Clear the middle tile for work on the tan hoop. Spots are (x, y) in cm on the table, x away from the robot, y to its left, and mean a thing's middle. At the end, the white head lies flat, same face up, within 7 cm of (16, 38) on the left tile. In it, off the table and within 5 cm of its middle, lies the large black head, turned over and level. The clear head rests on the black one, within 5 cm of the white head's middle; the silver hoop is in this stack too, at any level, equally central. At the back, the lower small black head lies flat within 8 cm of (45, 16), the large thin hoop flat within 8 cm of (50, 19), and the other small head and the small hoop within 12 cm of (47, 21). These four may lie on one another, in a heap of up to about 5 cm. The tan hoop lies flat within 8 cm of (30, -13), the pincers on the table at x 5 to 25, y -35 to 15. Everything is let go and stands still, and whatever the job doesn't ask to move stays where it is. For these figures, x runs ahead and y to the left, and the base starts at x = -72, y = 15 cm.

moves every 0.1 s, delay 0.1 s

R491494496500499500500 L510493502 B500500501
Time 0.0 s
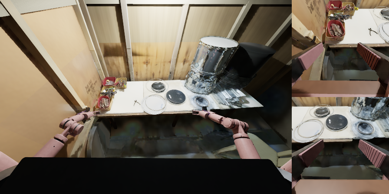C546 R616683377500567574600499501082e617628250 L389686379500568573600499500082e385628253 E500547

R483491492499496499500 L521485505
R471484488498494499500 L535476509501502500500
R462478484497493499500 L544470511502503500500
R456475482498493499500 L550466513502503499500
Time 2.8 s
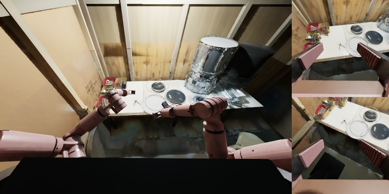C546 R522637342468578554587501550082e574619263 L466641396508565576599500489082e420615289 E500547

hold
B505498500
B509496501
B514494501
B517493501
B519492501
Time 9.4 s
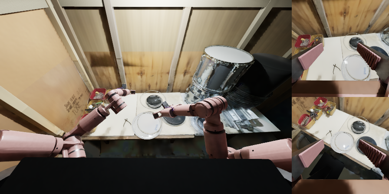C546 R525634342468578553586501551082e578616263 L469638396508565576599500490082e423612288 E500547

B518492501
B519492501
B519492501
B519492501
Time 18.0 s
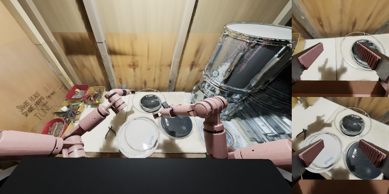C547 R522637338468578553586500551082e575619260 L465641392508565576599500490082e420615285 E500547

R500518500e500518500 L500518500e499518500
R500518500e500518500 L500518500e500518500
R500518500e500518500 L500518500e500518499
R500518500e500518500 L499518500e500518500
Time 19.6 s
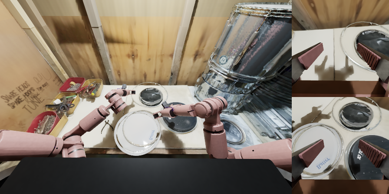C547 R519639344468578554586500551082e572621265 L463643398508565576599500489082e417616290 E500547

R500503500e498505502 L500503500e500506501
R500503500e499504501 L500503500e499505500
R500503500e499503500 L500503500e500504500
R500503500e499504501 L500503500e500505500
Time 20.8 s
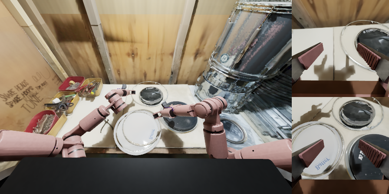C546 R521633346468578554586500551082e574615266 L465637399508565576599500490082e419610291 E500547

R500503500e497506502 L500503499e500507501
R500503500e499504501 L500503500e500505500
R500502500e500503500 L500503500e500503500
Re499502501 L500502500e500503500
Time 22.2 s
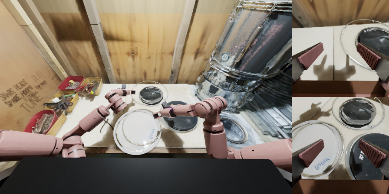C547 R525637343468578553586500552080e579619264 L469642397508565576599500490081e423614289 E500547

R504532509499499500460 L502517528500500500481
R504538511499499500472 L503522536500501500485
R505533508499499499472 L502523538501500501477
R503525504500499500488 L502522538501500501486
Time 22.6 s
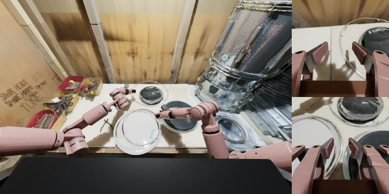C547 R526650347467578552585501553036e585622261 L471650409509565576599500489059e423609296 E500547

R501518502500500500494 L502518527500500500486
R501516500 L500514518500500500494
R500509500 L500514509
R501504499 L500512504
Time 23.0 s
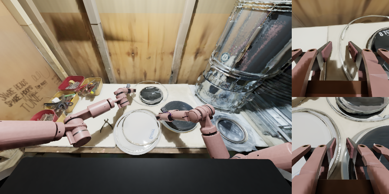C547 R526657349466578552585501553027e587623260 L472658419509564576599500489043e425602303 E500547

R500500500500500500474 L500507501500500500460
R500500500500500500474 L500502500500500500460
R500500500500500500485 L500501500500500500469
R500501500500500500495 L500501500500500500489
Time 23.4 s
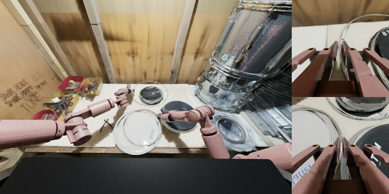C547 R527657348467579552585501553006e588623259 L472660420509564576599500489009e425601304 E500547

R500501500500500500495 L500501500500500500495
R500500500500500500495 L500500500500500500495
L500500500500500500495
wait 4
R502490503 L491500499500499502495
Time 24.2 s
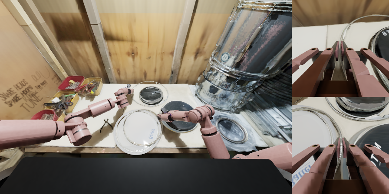C547 R527657348467579552585501553006e588623260 L472660420509564576599500489006e425601304 E500547

R504480507 L483499497500497503495
R509475520501502500495 L478499496500497503495
R515475531501504500495 L476499495500497502496
R521485542501507500495 L470500494500496501496
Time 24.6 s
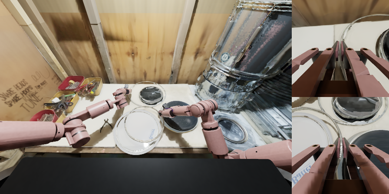C547 R530650354468579553586500551006e586622266 L465659418504564577600503493006e423604302 E500547

R525496548501509500495 L465501493500495500496
R527501549500509500495 L462502492500495500496
R527500550500509500495 L462502491500495500496
R527499551500509500495 L462502491500495500496
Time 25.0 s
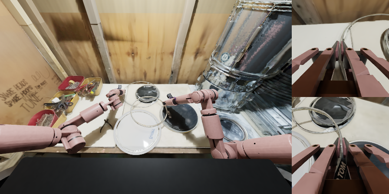C547 R540648373475578557592500540006e585618278 L450659416498564577600504499006e416610298 E500547

R527499550500509500495 L462502492500494500496
R527499550500509500495 L462502492500494500496
R527500550500509500495 L463501491500495500496
R527500551500509500495 L462501491499495500496
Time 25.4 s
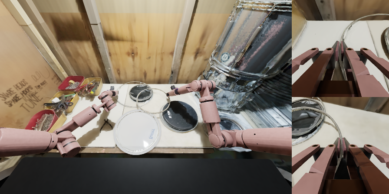C547 R552648395482579559596501528006e585611290 L434659412492564576600504507006e409615293 E500547

R527500550500509500495 L462501492499494500496
R524503546500508500495 L464501493500494500496
R522507541500507500495 L465501493501495500496
R513517524500505500495 L473502495501497498496
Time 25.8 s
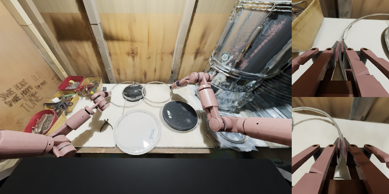C547 R562649415490578561599501516006e586602302 L419659409486564575599504515006e403618289 E500547

R506526510 L480504498500499496496
R502526502 L490503499500500497526
R500520499 L496501499500499499526
R500510500500500500526 L501490495500500500528
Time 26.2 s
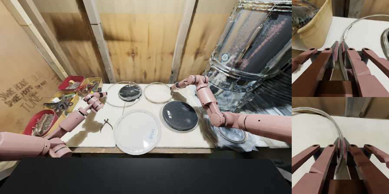C547 R565659420492579561599500512006e587599305 L411660408487564575599501517017e398619287 E500547

R500503500500500500526 L502479491500500500512
R500490499500500500528 L506470480497500499520
R500479499500500500512 L509464469494499498516
R507469492497506501520 L514474460488498496516
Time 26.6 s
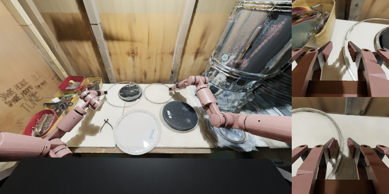C547 R566658419492579561599501512035e587599305 L412650401486567572598501518046e400619287 E500547

R514464482493512503516 L518486453483498495508
R520475474490517504515 L520491452482498495510
R525490467487521504506 L519494453481498494507
R526496464487522504508 L519495454481498494510
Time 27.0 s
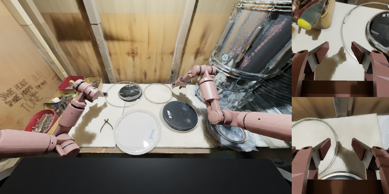C547 R573646410500586551599505491055e585595307 L418645380488585552598500522060e409616291 E500547

R525497464487522504506 L519495454482498495507
R526498464486522504508 L519496453482498495511
R526497465486522504506 L519496453481498495508
R524497466488521504508 L517496455482498495510
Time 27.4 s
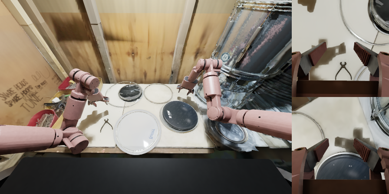C547 R583646393508595530590506457064e583591309 L425644359494597525597500525071e419610296 E500547

R524498468488520504505 L516497457483498495506
R518499476491515503505 L513498468487498496507
R513498484494511502500 L510498477491499497500
R506499492497505501500 L505499488495499499500
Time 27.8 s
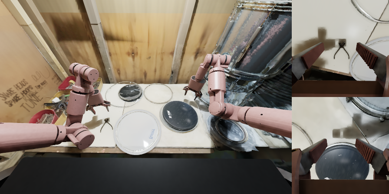C547 R592645381509599513576501435071e584588312 L431643343499600503596500527079e426606297 E500547

R502500498 L501500498
hold
hold
hold
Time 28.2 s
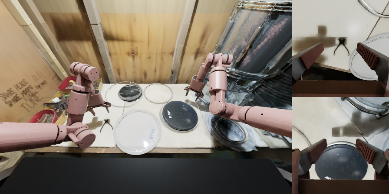C547 R594645380509599511574501432071e585588313 L432643341499600500596501528081e427605297 E500547

hold
L501509500500501500493
L503518500500501499493
L503528498500501499481
L503534498500501500485
L502529497499501500486
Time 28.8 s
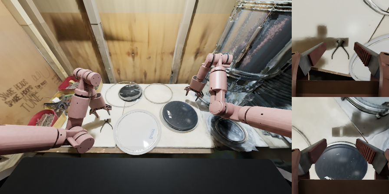C547 R594645380509599511574501432071e585588313 L433651341501600500596499527066e426609294 E500547

L501522497499501500494
L501517499
L500515499
L500508499500500500460e491505498
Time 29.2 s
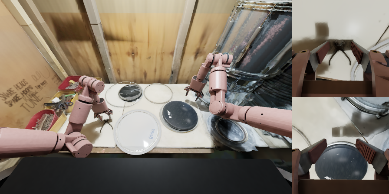C547 R594645380509599511574501432071e585588313 L434660341501600500596499526056e424612290 E500547

L500502499500500500460e493503501
L499500500500500500460
L500501500500500500474
L500501500500500500484
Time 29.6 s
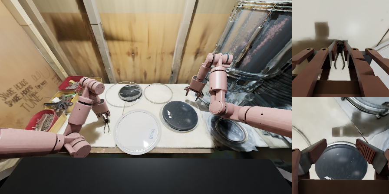C547 R594645380509599511574501432071e585588313 L434661341501600500597499526017e423613289 E500547

L500500500500500500484
L499500500500500500484
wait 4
L500489500
L500477500500501500490
L503470505503515499490
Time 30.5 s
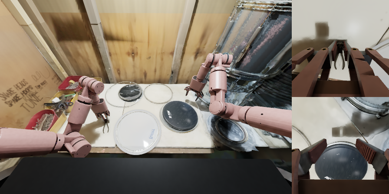C547 R594645380509599511574501432071e585588313 L433658340500600500597500526017e422612291 E500547

L504469509505528498490
L503479511506534498490
L503488512507537498490
L502492511506538498490
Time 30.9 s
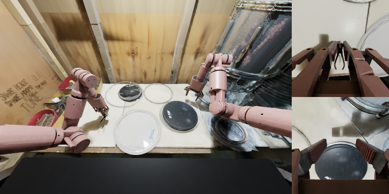C547 R594645380509599511574501432071e585588313 L435648344505600505598496483017e419609297 E500547

L502493511506538498490
L503493510506537498490
L504492509506537497490
L514493501506535494490e471498507
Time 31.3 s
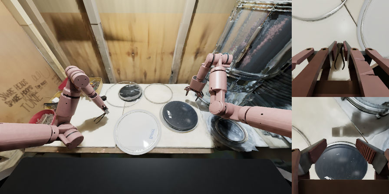C547 R594645380509599511574501432071e585588313 L437645348513599509572496431017e409609300 E500547

L522494494506533492490e475500503
L533496484506529490490
L542496477504524487490
L548497470503523485490
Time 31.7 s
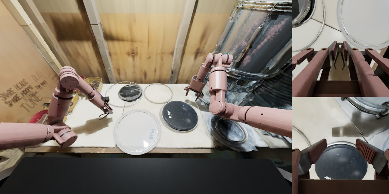C547 R594645380509599511574501432071e585588313 L449642344531595508533497406017e402610300 E500547

L550497469503522485490
L549498469502521486490
L547498470502520486490
L535499478501515489490
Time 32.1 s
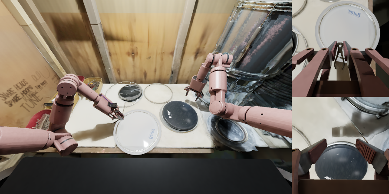C547 R594645380509599511574501432071e585588313 L470640332552585498499498400017e404614295 E500547

L524499484501510493490
L512500492501505497490
L503501497
hold
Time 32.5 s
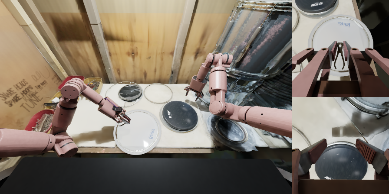C547 R594645380509599511574501432071e585588313 L479640326559580492486500401017e405616292 E500547

hold
L502510501500500499508
L504521501
L498523500
L494519500
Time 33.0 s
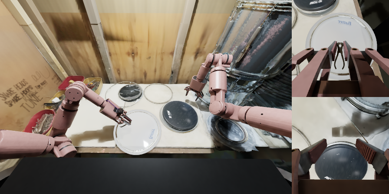C547 R594645380509599511574501432071e585588313 L480645326560580492486501401017e404617290 E500547

L488511501
L483504501
L481501502
L481500502
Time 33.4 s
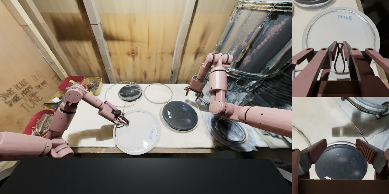C547 R594645380509599511574501432071e585588313 L475648327560580492486500401017e400619287 E500547

L473501502
L465501501
L459501500
L457501500
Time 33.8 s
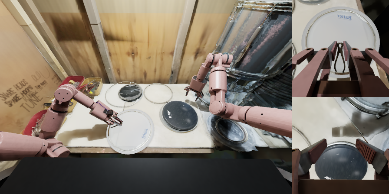C547 R594645380509599511574501432071e585588313 L462648327560579492486500401017e392619286 E500547

L456501501
L456501502
L456501504
L456501505e468491497
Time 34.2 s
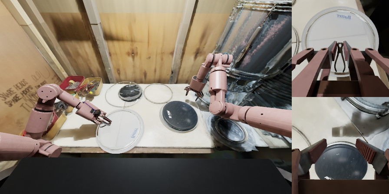C547 R594645380509599511574501432071e585588313 L444648328560579492486501401017e381617283 E500547

L456501507e469489498
L455501508
L457500510
L457501511
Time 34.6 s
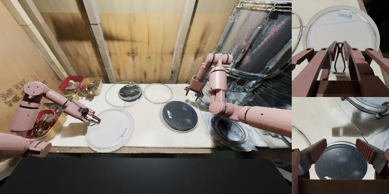C547 R594645380509599511574501432071e585588313 L426649331560579492486501401017e369613282 E500547

L457501512
L458500513
L458499513
L458500513
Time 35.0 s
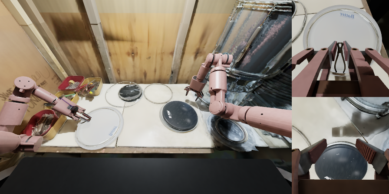C546 R588642382509599511574501433071e580586314 L403647336560580492486500401017e356605284 E500547

L466500510
L473499508
L492496504
L509492500
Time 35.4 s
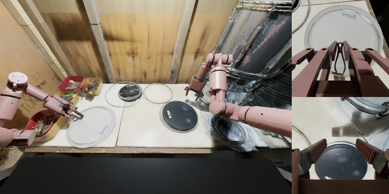C546 R588642382509599511574501433071e580586314 L390646340560580492487500401017e351599286 E500547

L518486498
L520482498
L517484498
L512488498
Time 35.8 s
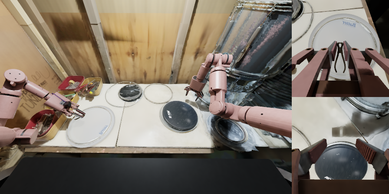C546 R588642382509599511574501433071e580586314 L397640339560580493487500401017e353600287 E500547

L506494499
L502499500
hold
hold
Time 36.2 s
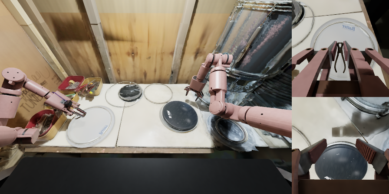C546 R588642382509599511574501433071e580586314 L399638339560580493487501401017e354600288 E500547

hold
R500512501 L511501501499498502500
R500523501 L522502502499496504500
R500532500 L537503502499495507500
R500536500 L547504503499493509500
R498531497 L554504503500492510500
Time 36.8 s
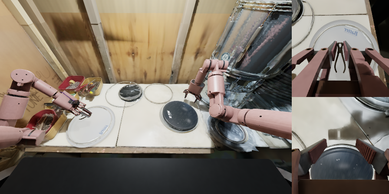C547 R594654381509599512574501433071e585591311 L415641339553585495494497400017e364605291 E500547

R497525495 L557504503499492511500
R489514491499499500500 L558504503499492510500
R482504486498498500500 L558503503500493510500
R478500487499497501500 L558503503499493511500
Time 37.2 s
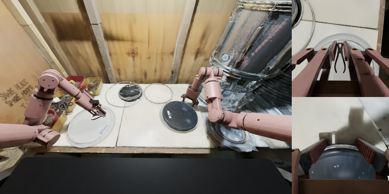C547 R590663378509599510574500433071e584595307 L438643341539592500510496401017e381607299 E500547

R478500488499496501500 L558503503499492511500
R479501486499496501500 L558503503499492511500
R479501486499496501500 L558503503499492511500
R479502486499497501500 L557503503499492510500
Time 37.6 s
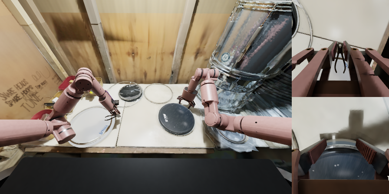C547 R581663373507599509578500437072e580597303 L462646342523597501524496403017e405603307 E500547

R479501486499497501500 L556504502499492510500
R479501485499496501500 L545510501500494508500
R479501485499496501500 L536515501500497505500
R479501485499496500500 L524522500
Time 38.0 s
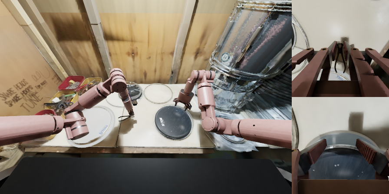C546 R568660368505600508582501442072e571597301 L478647344510599502535498406017e421592310 E500547

R480500485499496500500 L519525499
R480500485499497501500 L510523498
R480501484499497501500 L505519498
R480501483499496501500 L501510499500500500528
